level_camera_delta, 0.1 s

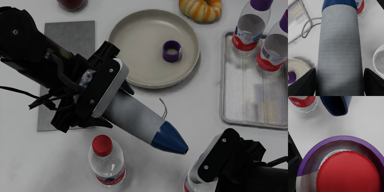R 98 575 144, -45 83 33, 61 2 79, 85. L -46 512 243, 55 84 -3, -54 33 -78, 54. Camera 688, 0 89 45, 100 0 0

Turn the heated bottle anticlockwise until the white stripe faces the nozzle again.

R502498504502524501501 L500500500500500500475
